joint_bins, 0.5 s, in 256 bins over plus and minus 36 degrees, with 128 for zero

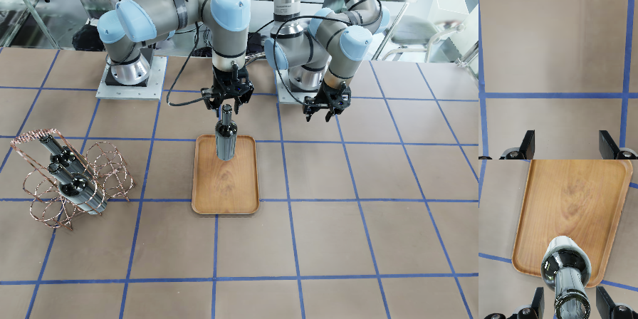R joints 124 -84 101 -108 -91 19, 369 22 234, 0 0 -100, 26 -97 0, 53. L joints -69 -66 -144 -59 90 21, 295 342 121, 0 0 -100, 1 -100 0, 64. Camera 872 11 825, -50 6 -86, 2 100 6

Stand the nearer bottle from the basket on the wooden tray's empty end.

128 124 117 143 128 128 187 128 128 128 128 128 128 187
